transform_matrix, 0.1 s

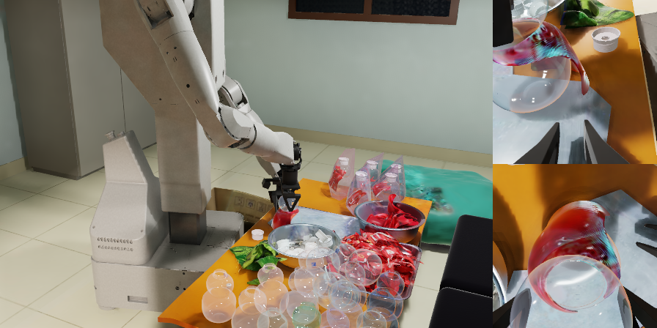R 391 36 107, 0 -1 -100, -21 98 -1, 73. L 347 118 35, -1 -93 -37, -99 7 -14, 20. Base. Camera 526 -1786 935, -15 93 -34, 99 16 0
right matrix: -0.978 -0.208 0.000 0.391 -0.208 0.978 -0.006 0.036 0.001 -0.006 -1.000 0.107; gripper: 0.073
left matrix: -0.156 -0.988 -0.011 0.347 -0.363 0.068 -0.929 0.118 0.918 -0.141 -0.370 0.035; gripper: 0.020
base: 0.000 0.000 0.000

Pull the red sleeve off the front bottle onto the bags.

right matrix: -0.979 -0.205 -0.001 0.392 -0.205 0.979 -0.008 0.035 0.003 -0.007 -1.000 0.105; gripper: 0.062
left matrix: -0.161 -0.987 -0.013 0.345 -0.361 0.071 -0.930 0.096 0.919 -0.145 -0.367 0.035
